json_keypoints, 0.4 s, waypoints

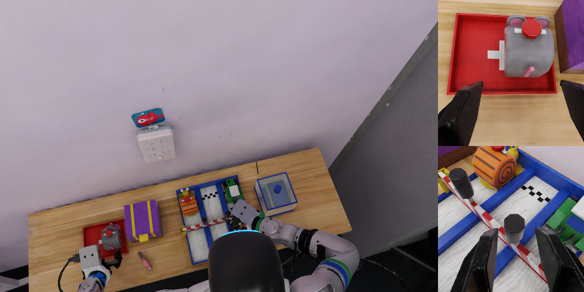R 272 -4 74, 45 69 -56, 84 -54 1, 34. L 178 367 60, 71 4 -70, 16 -98 12, 70. Camera -32 31 1159, 44 -1 -90, -5 -100 -1
{"right": {"points": [217.9, -86.2, 142.1, 249.8, 11.1, 73.9, 295.1, -18.2, 74.6]}, "left": {"points": [92.0, 362.6, 144.3, 185.0, 322.7, 65.6, 170.3, 411.1, 55.2]}}

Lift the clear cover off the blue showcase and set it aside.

{"right": {"points": [215.3, -93.4, 152.2, 246.3, 5.6, 86.1, 292.9, -23.2, 87.5]}, "left": {"points": [99.1, 350.9, 160.1, 190.4, 311.0, 79.3, 175.1, 399.7, 69.0]}}
